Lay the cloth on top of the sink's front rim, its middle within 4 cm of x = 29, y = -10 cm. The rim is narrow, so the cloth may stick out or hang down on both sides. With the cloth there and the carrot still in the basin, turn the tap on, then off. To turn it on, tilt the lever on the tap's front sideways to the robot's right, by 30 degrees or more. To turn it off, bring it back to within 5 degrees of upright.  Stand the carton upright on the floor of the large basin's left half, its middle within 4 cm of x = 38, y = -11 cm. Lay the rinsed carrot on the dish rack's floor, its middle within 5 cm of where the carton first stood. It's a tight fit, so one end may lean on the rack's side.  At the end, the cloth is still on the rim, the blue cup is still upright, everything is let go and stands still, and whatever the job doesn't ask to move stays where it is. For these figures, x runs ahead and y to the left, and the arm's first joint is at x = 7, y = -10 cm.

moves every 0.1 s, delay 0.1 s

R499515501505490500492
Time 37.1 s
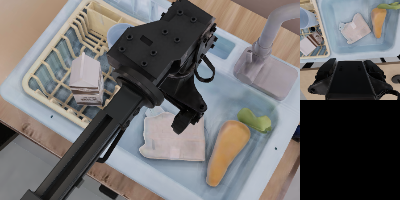C569 R502635299484598488421494561051

R499531502509481502491
R497548502511473505481
R495557503514467507485
R493559500509477507487
R493557499505487506494
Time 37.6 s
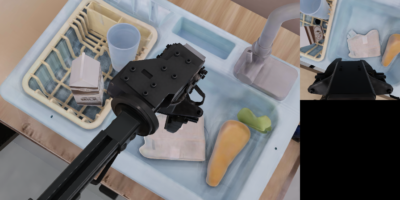C569 R502654301484599502403484517029

R494543499501493504500
R495530498498499503500
R497516499
R497507499
R499504499
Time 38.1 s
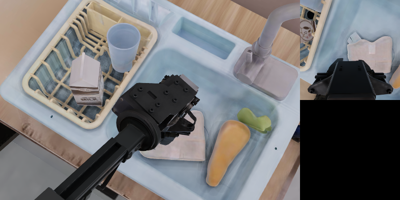C569 R500669301482598503402481508025

R499504499
R499504499
R499504500
R499504500
R500502499
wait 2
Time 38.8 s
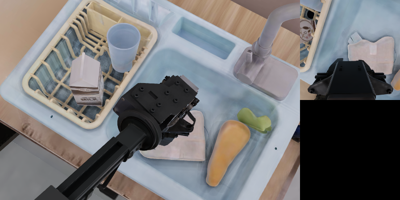C569 R500669301480598503402480507025

hold
R499504500
R498506500
R498509500
R498511500
R498509500
R499506500
